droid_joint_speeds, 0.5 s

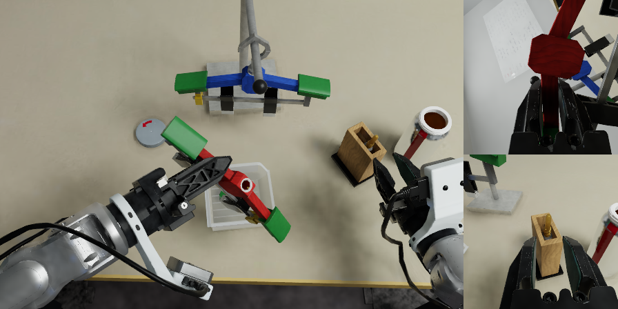R joints -53 -81 102 -7 84 -44 -13, 350 -211 108, 94 27 -19, 28 -96 0, 25. L joints -40 65 -42 -34 44 -1 -16, 299 12 206, 61 -78 -12, 31 37 -88, 14. Camera 68 -2 670, 46 0 -89, 0 -100 0

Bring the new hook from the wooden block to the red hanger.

[0.01, 0.00, -0.01, 0.00, 0.00, 0.00, 0.00, 0.71, -0.01, -0.01, 0.00, 0.00, 0.00, 0.00, -0.01, 1.00]
